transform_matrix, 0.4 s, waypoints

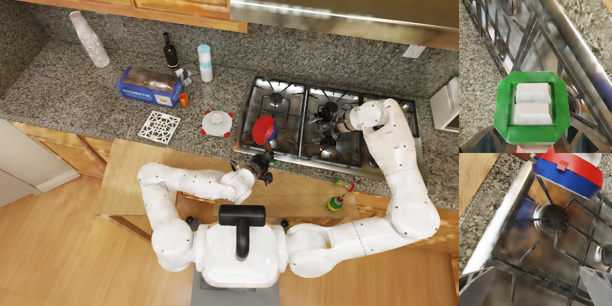R 468 -292 225, 31 42 -85, 87 23 43, 72. L 408 -120 141, 73 -48 -49, -19 55 -82, 22. Camera -111 20 1102, 47 3 -88, 3 -100 -1
right matrix: -0.375 0.874 0.308 0.468 0.877 0.227 0.424 -0.292 0.301 0.429 -0.852 0.225; gripper: 0.072
left matrix: -0.660 -0.188 0.727 0.408 -0.685 0.548 -0.480 -0.120 -0.308 -0.815 -0.490 0.141; gripper: 0.022

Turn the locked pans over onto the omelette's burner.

right matrix: -0.100 0.985 0.140 0.452 0.991 0.085 0.104 -0.335 0.091 0.149 -0.985 0.198
left matrix: -0.643 -0.132 0.754 0.422 -0.459 0.855 -0.242 -0.128 -0.613 -0.501 -0.611 0.111; gripper: 0.000
